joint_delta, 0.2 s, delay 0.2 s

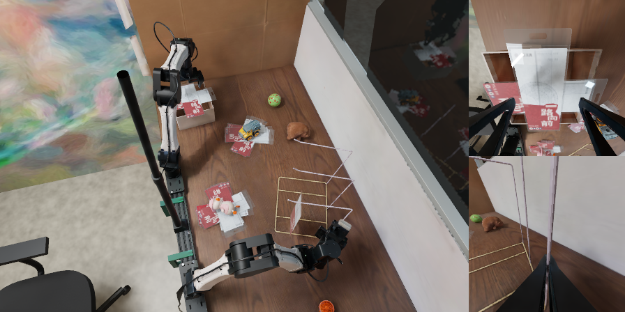R joints -4 126 72 42 -42 -7, 568 -175 149, 78 61 -16, 62 -79 -1, 3. L joints 67 119 110 -81 0 -25, 151 616 151, 0 0 -100, 100 6 0, 91. Camera 101 -458 1240, 13 51 -85, 97 -24 0

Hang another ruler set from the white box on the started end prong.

R500500500500500500497 L502503485500497490501
